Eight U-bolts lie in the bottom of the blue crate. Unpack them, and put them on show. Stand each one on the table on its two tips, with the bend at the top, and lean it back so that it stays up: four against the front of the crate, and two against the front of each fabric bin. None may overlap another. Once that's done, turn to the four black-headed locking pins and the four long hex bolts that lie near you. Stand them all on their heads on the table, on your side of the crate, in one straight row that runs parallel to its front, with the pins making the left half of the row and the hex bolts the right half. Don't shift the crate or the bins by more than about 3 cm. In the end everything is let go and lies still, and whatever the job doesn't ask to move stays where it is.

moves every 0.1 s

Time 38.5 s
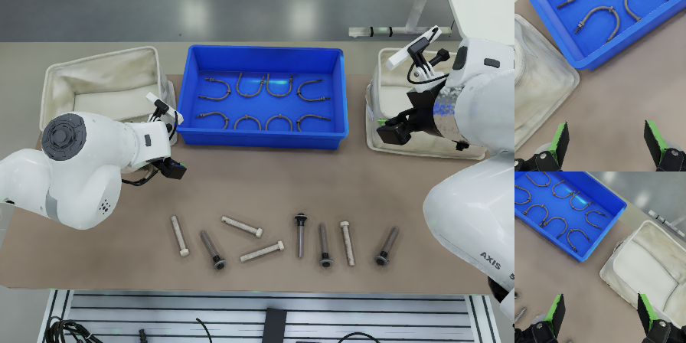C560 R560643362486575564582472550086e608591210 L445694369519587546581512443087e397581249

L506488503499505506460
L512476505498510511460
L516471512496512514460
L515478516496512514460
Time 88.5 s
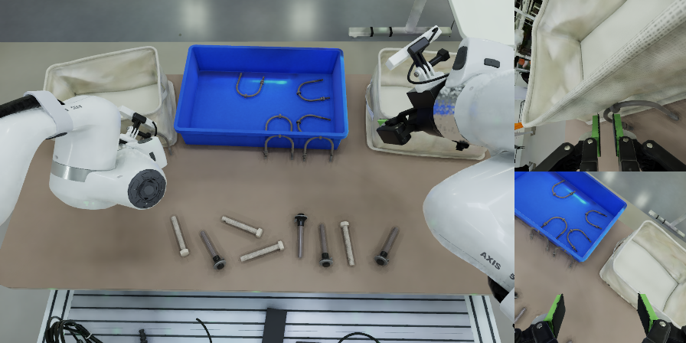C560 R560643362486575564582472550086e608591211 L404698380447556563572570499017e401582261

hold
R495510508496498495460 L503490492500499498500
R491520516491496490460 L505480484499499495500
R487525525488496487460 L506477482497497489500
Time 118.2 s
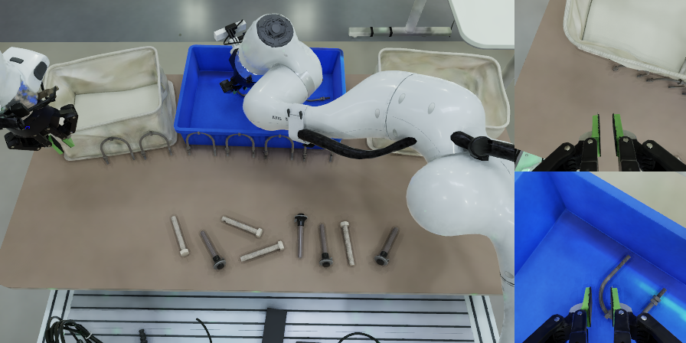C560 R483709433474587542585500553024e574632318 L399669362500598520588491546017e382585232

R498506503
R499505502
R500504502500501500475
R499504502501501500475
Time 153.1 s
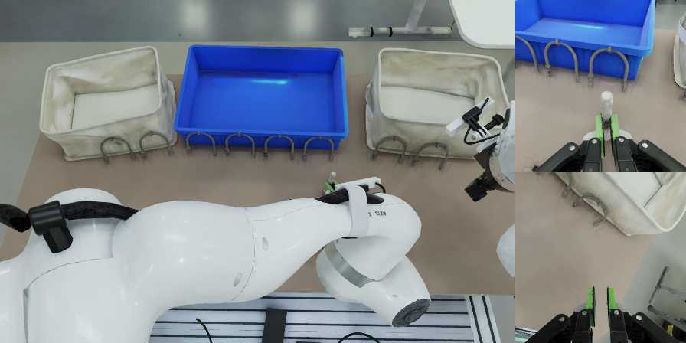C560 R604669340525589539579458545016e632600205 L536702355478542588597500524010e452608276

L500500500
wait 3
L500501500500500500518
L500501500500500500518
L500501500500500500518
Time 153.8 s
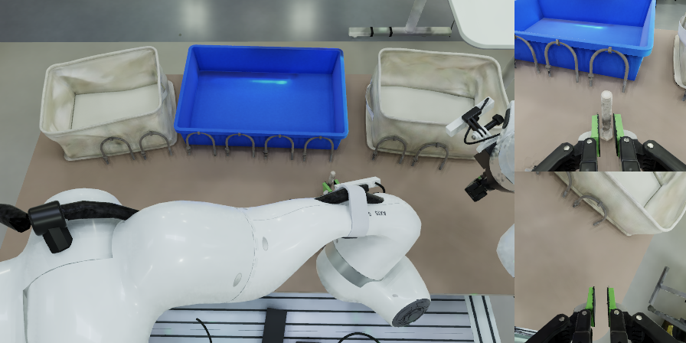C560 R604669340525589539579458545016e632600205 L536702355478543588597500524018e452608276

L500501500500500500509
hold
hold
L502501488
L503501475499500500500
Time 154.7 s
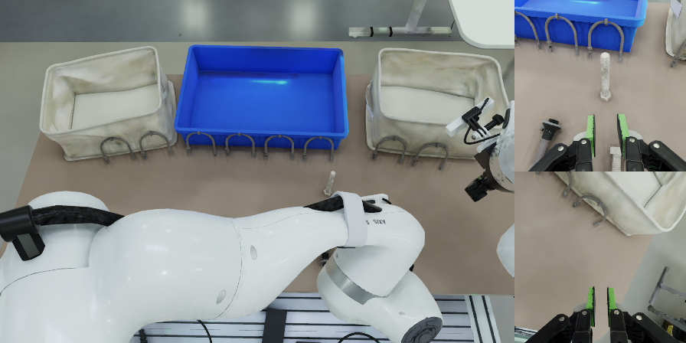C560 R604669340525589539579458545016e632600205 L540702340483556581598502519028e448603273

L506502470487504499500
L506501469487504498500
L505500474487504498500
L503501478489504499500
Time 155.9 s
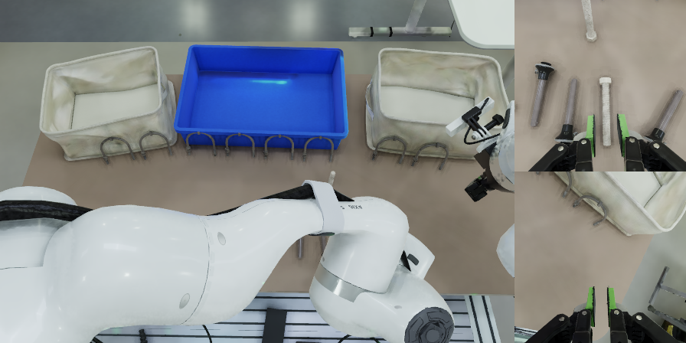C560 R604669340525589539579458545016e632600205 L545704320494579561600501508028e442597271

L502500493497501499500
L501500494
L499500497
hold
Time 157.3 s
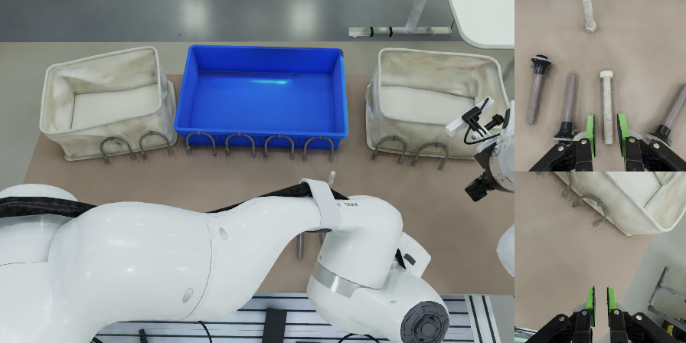C560 R604669340525589539579458545016e632600205 L544707319494581558600501508028e442598273

L502506503
L502507503
L502509504
L502506503
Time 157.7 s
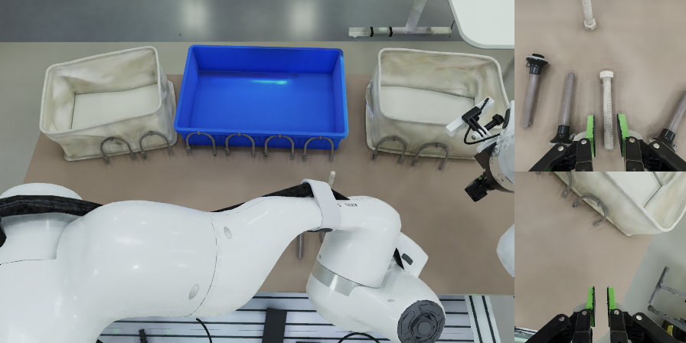C560 R604669340525589539579458545016e632600205 L544710320494581558600501508028e443599273

L502504502
L502503501
L502504501500500499472
L502503501500500499472
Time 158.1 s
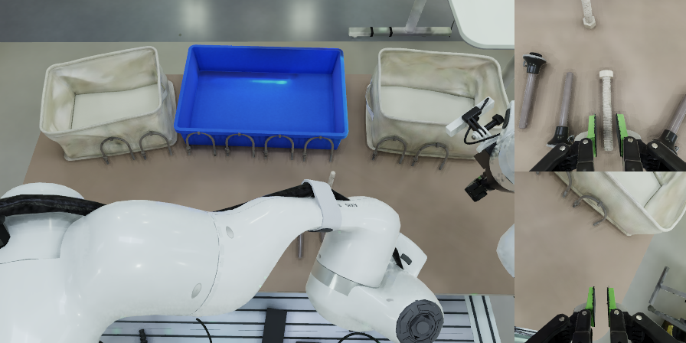C560 R604669340525589539579458545016e632600205 L544711320495581558600501508020e443599274

L502501501500500500475
L501501501500500500485
L501501500500500500490
L501501500500500500490
L501501500500500500490
L501492500
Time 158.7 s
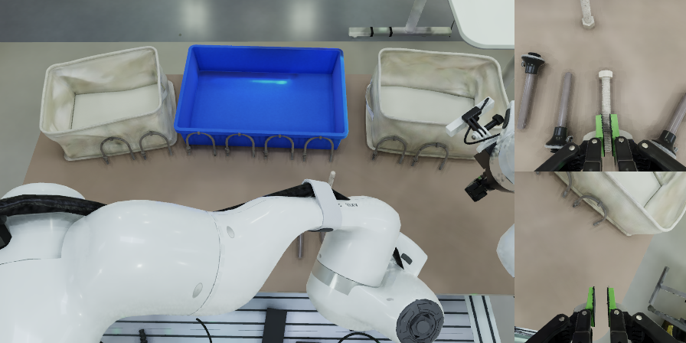C560 R604669340525589539579458545016e632600205 L545711320495581558600501508010e443599274

L500483500
L495476503496496496490
L490477504491492491490
L487483508488491488490
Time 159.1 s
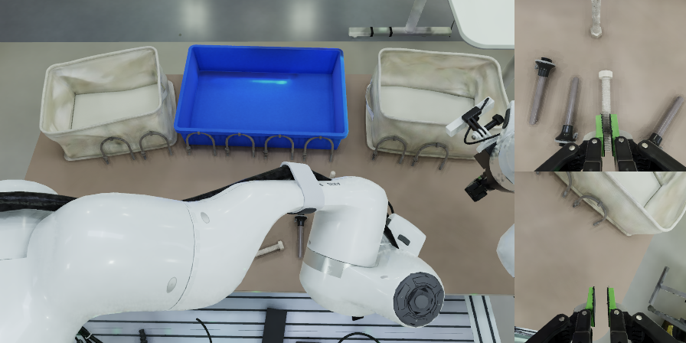C560 R604669340525589539579458545016e632600205 L544703321497585553599495514010e439596273

L486486508489491489490
L486486507489490490490
L487486507489490490490
L486487510488490489490
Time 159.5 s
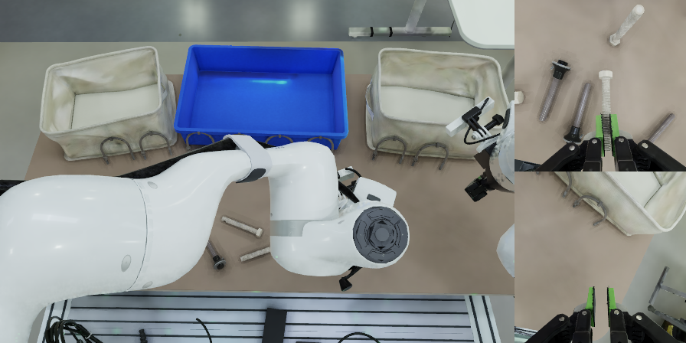C560 R604669340525589539579458545016e632600205 L538697326505593537592481533010e429590272

L485489509488490489490
L485489509489490490490
L486489509489490490490
L486490510489490489490
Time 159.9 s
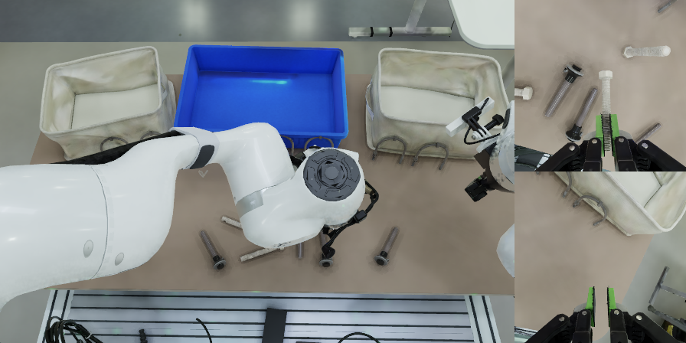C560 R604669340525589539579458545016e632600205 L533693330514596525583475549010e423587270

L485491511489489489490
L484492511490489489490
L486492510490490489490
L485494512490490489490
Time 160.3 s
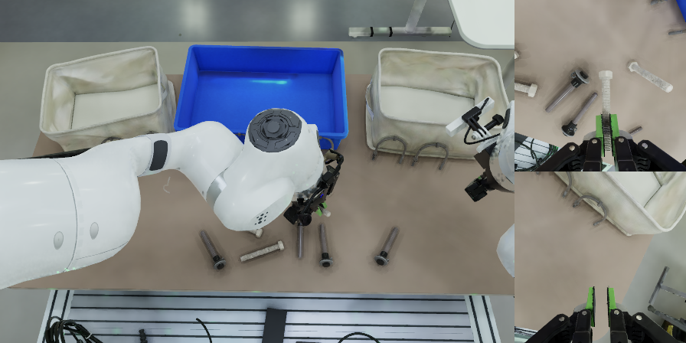C560 R604669340525589539579458545016e632600205 L527690336526596514569472566009e417585268

L484495512490490489490
L485495512490489488490
L485495512490489488490
L485497512491490488490
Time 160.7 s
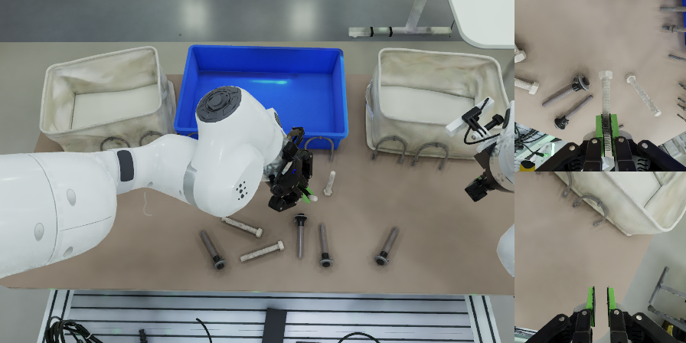C560 R604669340525589539579458545016e632600205 L520689342542591504550473582009e413584266

L485498513491490488490
L485499513491490487490
L485499512491491487490
L486501511491491487490
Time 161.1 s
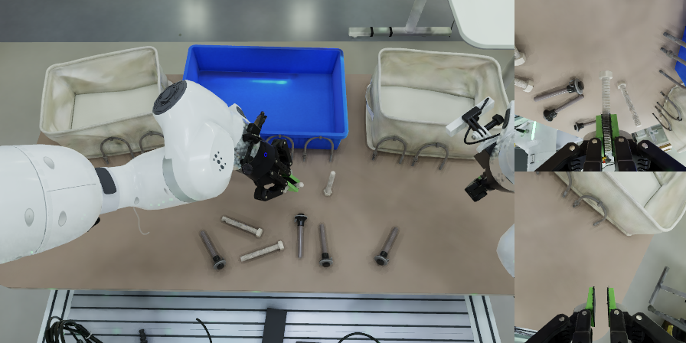C560 R604669340525589539579458545016e632600205 L515689348555583501534477591009e412584267

L485502512491491487490
L486504511491491486490
L487505511490492486490
L493504506494496492490
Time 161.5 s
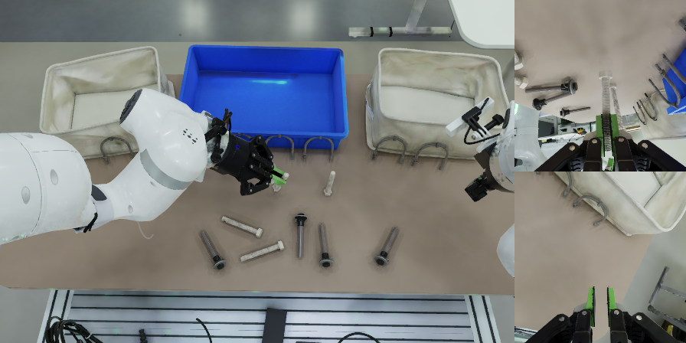C560 R604669340525589539579458545016e632600205 L508691353571570498517486598009e410584269

L494503506495496493490
L495502506494495492490
L491506507494495491490
L495503504497498495490
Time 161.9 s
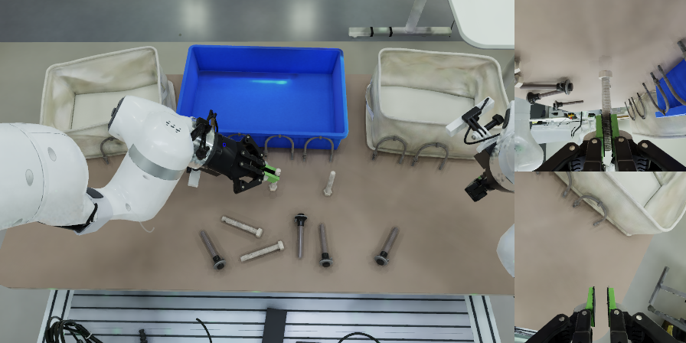C560 R604669340525589539579458545016e632600205 L505693356577563497509492599009e410585272

L499501501498498496490
L498501501497497495490
L494504503496497494490
L495504504496498495490
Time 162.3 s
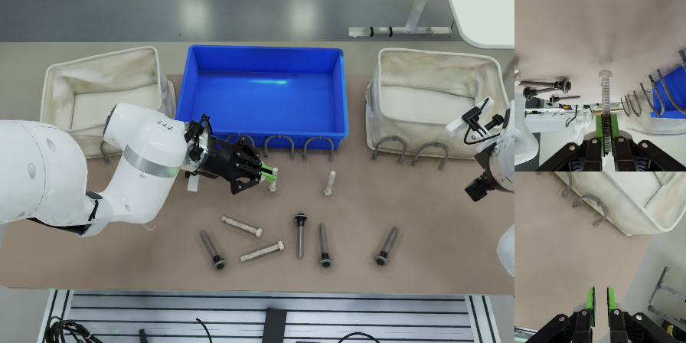C560 R604669340525589539579458545016e632600205 L504694356581558498505496600009e410585274

L496503503496498495490
L498502503497498496490
L498501501
hold
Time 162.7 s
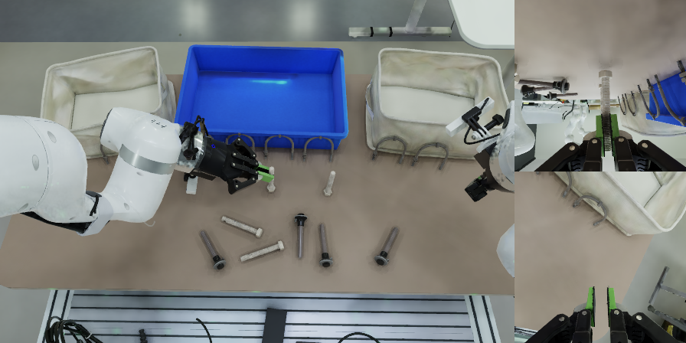C560 R604669340525589539579458545016e632600205 L503696358584554497503500600009e410586277

L501497499
L501498499
L500498499
hold
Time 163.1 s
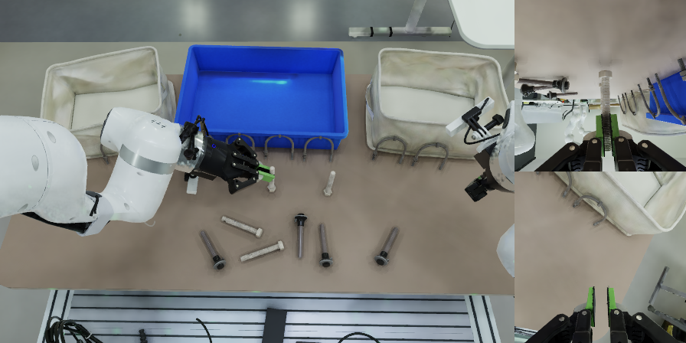C560 R604669340525589539579458545016e632600205 L503695357584554497503500600009e410586276

hold
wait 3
L500503501
L501506501
L501507501500500501490
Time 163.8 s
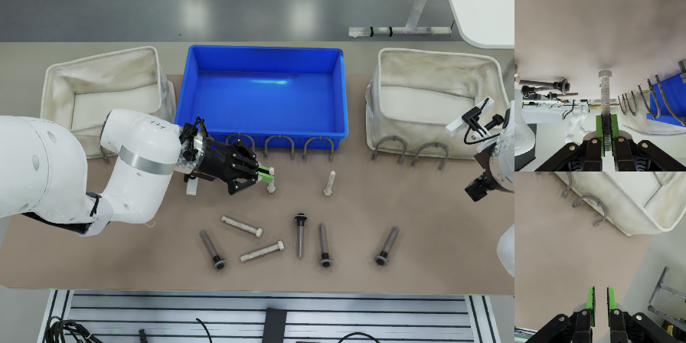C560 R604669340525589539579458545016e632600205 L503696357584554497503500600009e410586277

L501506501
L501505502
L500506501
L501506502
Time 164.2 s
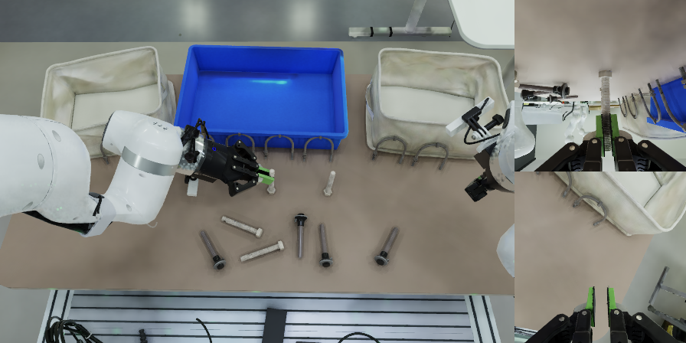C560 R604669340525589539579458545016e632600205 L503698357584554497503500600009e411586278

L500505501
L500507501
L500500500
hold
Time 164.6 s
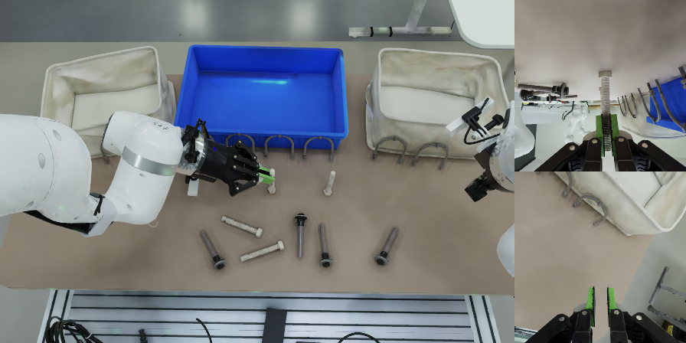C560 R604669340525589539579458545016e632600205 L503698357584554498503500600009e411586278

hold
hold
L500501500500500500518
L500501500500500500518
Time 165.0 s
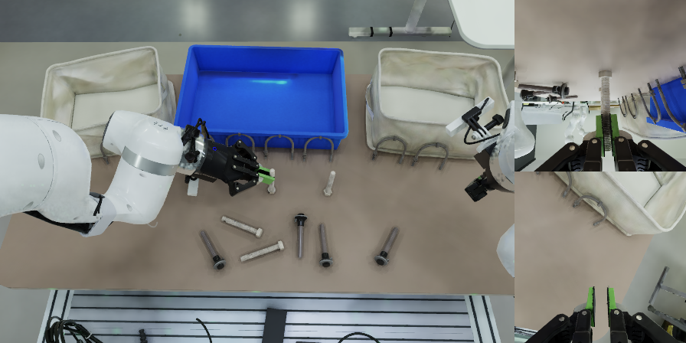C560 R604669340525589539579458545016e632600205 L503698357584554498503500600009e411586278

L500501500500500499518
L500501500500500499509
hold
hold
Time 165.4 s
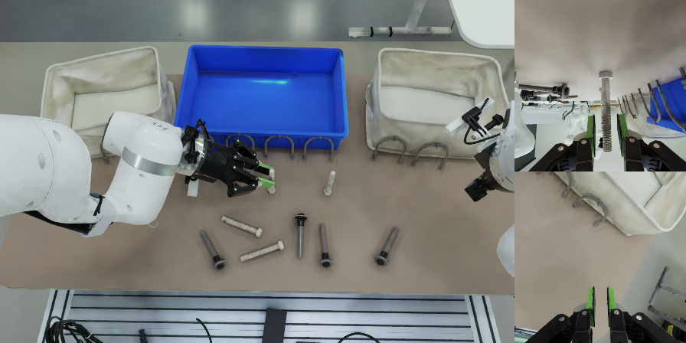C560 R604669340525589539579458545016e632600205 L503698357584554498503500600028e410586278

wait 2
L489500497
L477500494500501501500
L472502485502506505500
L476503480504511509500
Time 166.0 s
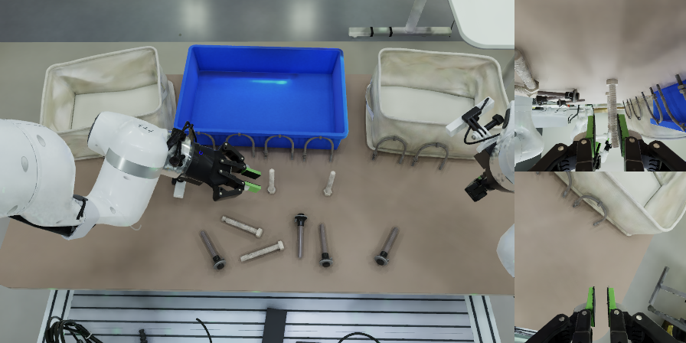C560 R604669340525589539579458545016e632600205 L495699354582557494509498600028e408585275

L482505476503513510500
L483506476502512510500
L490503484501507506500
L492502486500506505500
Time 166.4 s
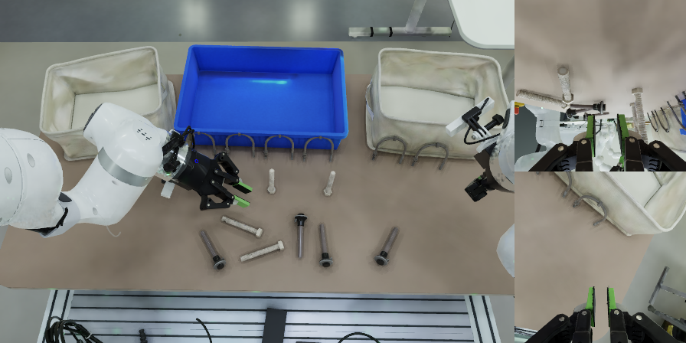C560 R604669340525589539579458545016e632600205 L490701346573566485523497597028e407584270

L492504484500508505500
L491504483500509506500
L494501491500505503500
L495501492500503502500
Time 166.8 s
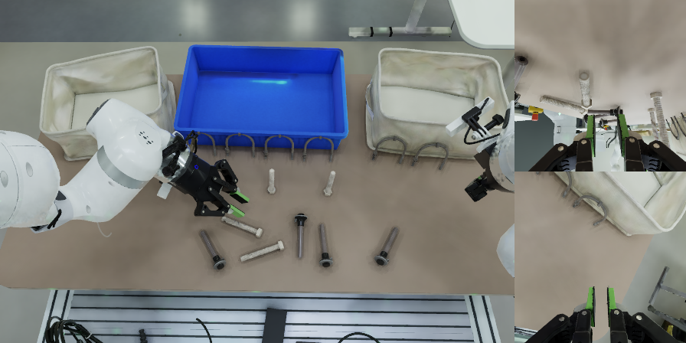C560 R604669340525589539579458545016e632600205 L487702341568570478533498594028e406583269

L495502492500504502500
L494501491500504503500
L495500493500503503500
L495500493500503502500
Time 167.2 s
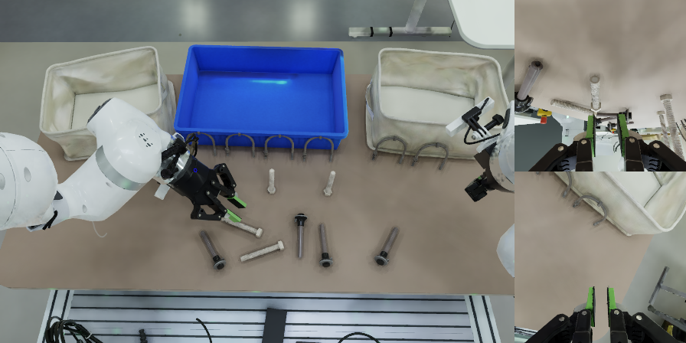C560 R604669340525589539579458545016e632600205 L486703338565572475538499593028e406583268

L496501492500503502500
L496501493500503502500
L497500495
L498500497
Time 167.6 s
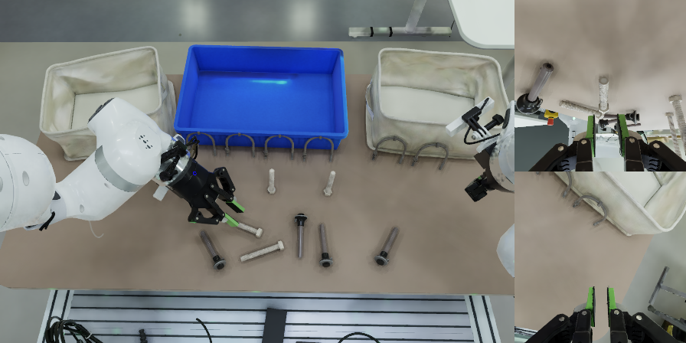C560 R604669340525589539579458545016e632600205 L485703336563573472541500591028e406583268

hold
hold
hold
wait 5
L502506500
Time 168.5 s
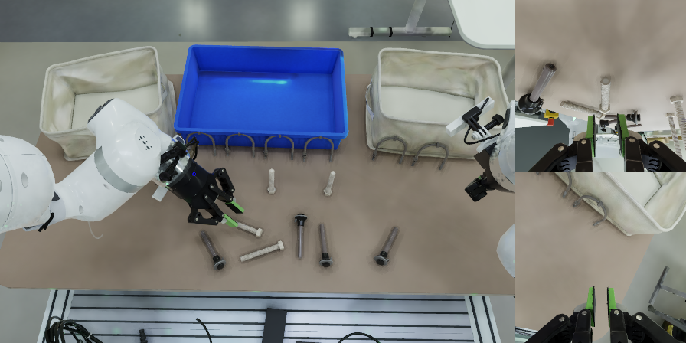C560 R604669340525589539579458545016e632600205 L484704336562573472541500591028e406583268

L503511499
L504513499499501500500
L504509500
L504506501
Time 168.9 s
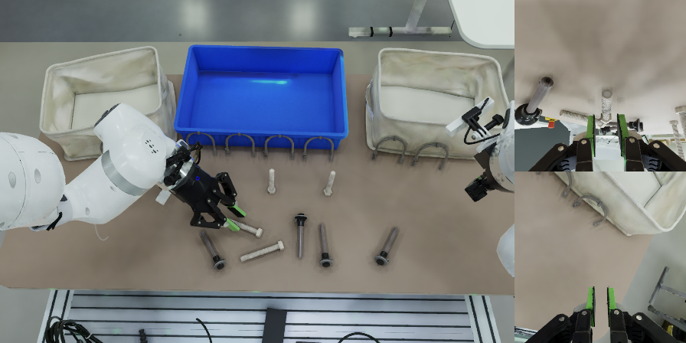C560 R604669340525589539579458545016e632600205 L485708335562573471541501591028e407584270

L503506500
L504508499
L503505500
L502504500
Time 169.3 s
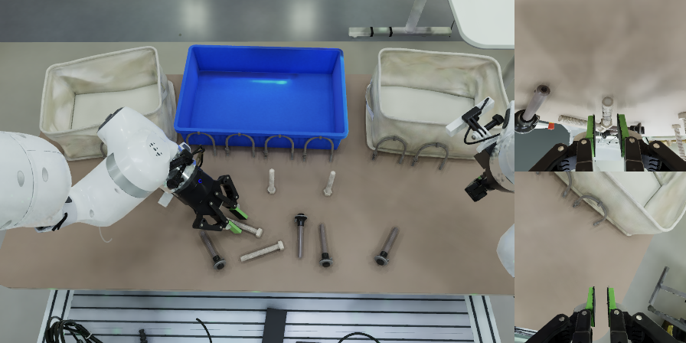C560 R604669340525589539579458545016e632600205 L486710335562573471542501591028e408584272

L501504501
L501504501500500499472
L502503501500500499472
L502501501501500500475
